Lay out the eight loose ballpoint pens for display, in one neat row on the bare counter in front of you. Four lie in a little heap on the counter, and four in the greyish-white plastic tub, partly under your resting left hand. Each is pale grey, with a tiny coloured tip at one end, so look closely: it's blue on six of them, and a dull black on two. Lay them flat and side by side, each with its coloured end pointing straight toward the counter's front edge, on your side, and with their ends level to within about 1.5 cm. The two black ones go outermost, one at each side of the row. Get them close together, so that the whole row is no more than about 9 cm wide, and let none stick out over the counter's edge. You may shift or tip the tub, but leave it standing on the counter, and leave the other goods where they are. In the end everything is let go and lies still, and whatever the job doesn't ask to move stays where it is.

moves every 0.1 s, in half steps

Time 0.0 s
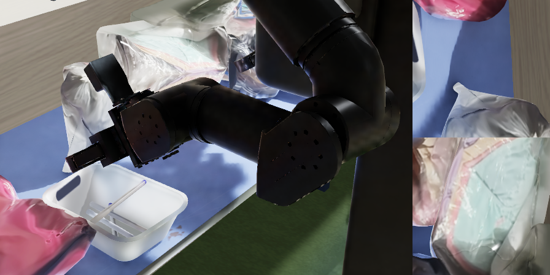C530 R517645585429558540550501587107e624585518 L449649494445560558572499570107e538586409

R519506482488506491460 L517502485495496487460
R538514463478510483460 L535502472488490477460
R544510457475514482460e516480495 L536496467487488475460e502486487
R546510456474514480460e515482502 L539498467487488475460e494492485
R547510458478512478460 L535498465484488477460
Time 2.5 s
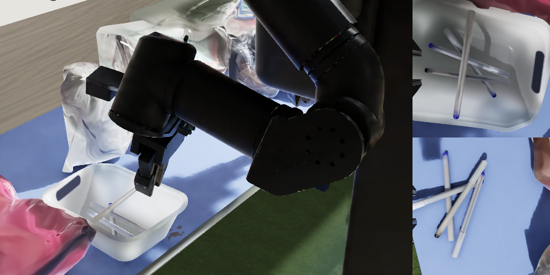C530 R546654557478596518580507560022e622583511 L475651473478596517542493590023e539592416

hold
hold
hold
hold
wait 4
R498510513495488499494 L489492509500486493500
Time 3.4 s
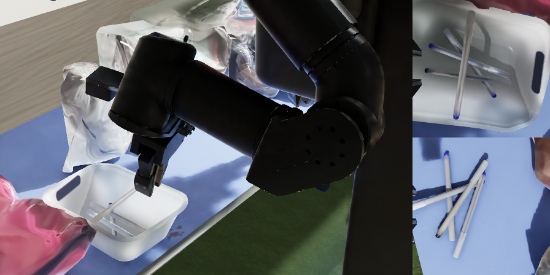C530 R546655556478596515579509561021e622584513 L475650473479596517540493591023e538592416

R497518525489474497494 L478484518502472487500
R494518548496474498500 L464486522502472487500e445528493
R491514547499478498500e508534600 L469488518502478487500e435510462
R493508527500486500500e523508584 L485494509500492493500
R499510526501486497500 L486494508503492493500
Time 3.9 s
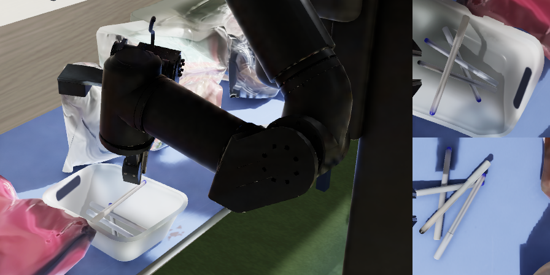C530 R546658562477597507567510573017e621592529 L469647476486598514522489597023e528597416

R496510516498486497500 L485492509504488491500e457496467
R493508523499488498500e510502567 L485494509502492492500e452490459
R493506516499490498500e518492573 L494496506500496493500
R502508515500490496500 L492498507501492495500
R496506512497490499500 L492496510503492493500e467490476
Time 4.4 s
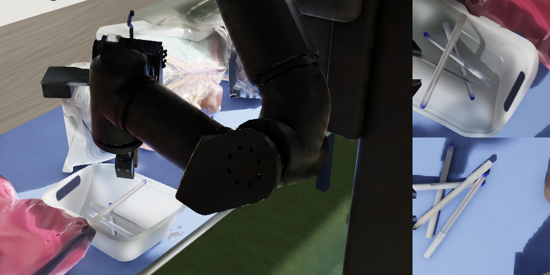C530 R545660565479598502559511580017e623593542 L466646478491598516512485598023e520596410

R494504510500494500500e509488550 L494498506501496495500e464484468
R493504509499494498500e513484560 L496500505500496496500
R501506506498490497500 L496498509503494493500
R499504510508456498500 L497498507506456490500e522492498
R498502504516422500500e502452639 L497500502505420485500e569492517
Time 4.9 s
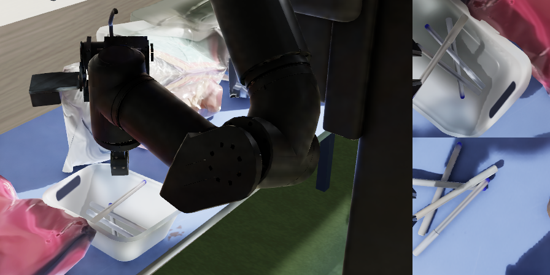C530 R545662566481598498546511588017e624591556 L463646479494598517493483598023e516595407

R496494505520410502500e493426672 L512500500506410483500
R504496502519408500500 L511498503506408483500
R502496499512446500500 L509496507508408481500e551494528
R498494501504484500500 L509496507506410483500e513494502
R496498500e494490517 L511498510504452491500
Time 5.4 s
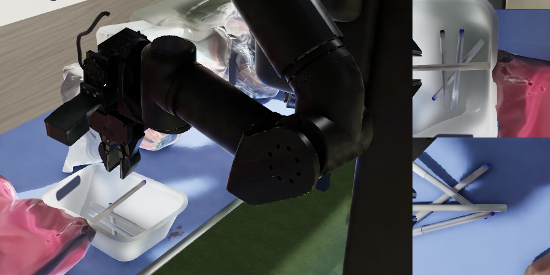C530 R544661566480598499493500600017e621578584 L464646479495599516418487555023e533594415

Re495490515 L512498512502490496500
R501500506 L503498505
R499500503
hold
hold
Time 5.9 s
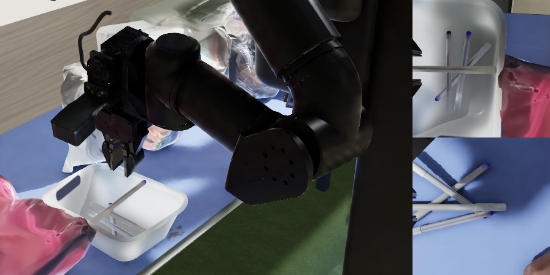C530 R544661567480598499493499600017e620577586 L465646479495599517416487553023e532594414

hold
hold
hold
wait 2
R482522501500500493500 L489528497492500498500
R465546500499500487500 L479556496484500496500
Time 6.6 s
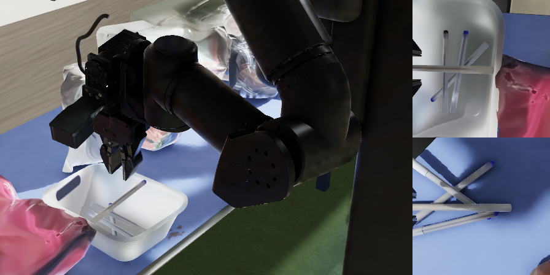C530 R545663567484599499492499600017e618580585 L464647479496599515415489552023e528595413

R448544499499502491500 L481558500483504494500
R462544499500502493500e442544504 L490552503485504495500e397508480
R480550498499502491500e449524516 L497554502486504497500
R494540506502500492500 L501544502491502496500
R492526502501500495500 L501530502493500497500e466504502
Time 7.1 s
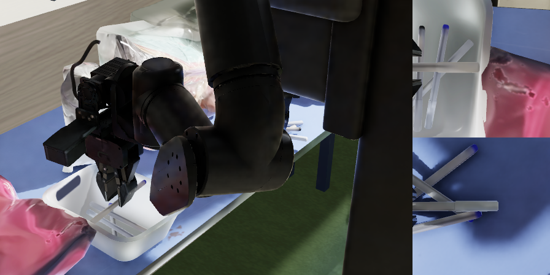C530 R538675567492600500493500600017e606592584 L461661479500600502416499554023e508598409

R496514500 L500516500e465498493
R497506499e489484528 L500506500
R500502500500500500483e491478536 L502504499500500500477
R504502511502498499483 L500504500500500500477
R500502504500500500492 L502504499500500500488e473492490
